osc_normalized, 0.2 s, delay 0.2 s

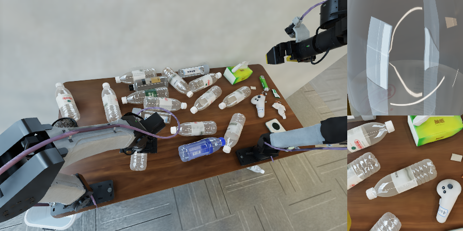R 276 -408 322, 48 1 -88, 0 -100 -1, 94. L 137 149 28, 13 -2 -99, -21 -98 -1, 86. Camera -69 145 687, 43 -23 -87, -24 -96 13

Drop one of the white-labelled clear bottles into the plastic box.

[0.000, 0.000, 0.000, 0.000, 0.000, 0.000, -1.00, -0.004, 0.002, -0.002, 0.004, 0.000, 0.000, -0.45]
